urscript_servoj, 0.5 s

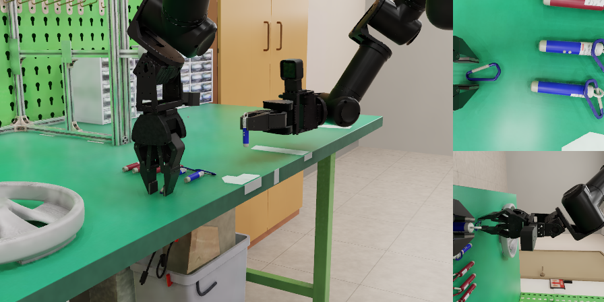R joints -48 -24 117 -59 -69 -54 24, 410 58 98, 19 98 0, 98 -19 -1, 13. L joints -84 44 -127 -86 40 39 -34, 447 320 11, 0 1 -100, -99 -16 0, 26. Camera -173 1087 297, 51 -83 -22, -85 -53 0
servoj([-0.8412, -0.4190, 2.0382, -1.0222, -1.2115, -0.9364, 0.4250]) # right
rq_move(225) # right
servoj([-1.4637, 0.7693, -2.2115, -1.5093, 0.6958, 0.6752, -0.6003]) # left
rq_move(194) # left

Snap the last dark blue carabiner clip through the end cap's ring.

rq_move(255) # right
servoj([-1.4605, 0.7699, -2.2095, -1.5146, 0.6963, 0.6795, -0.5947]) # left
rq_move(255) # left
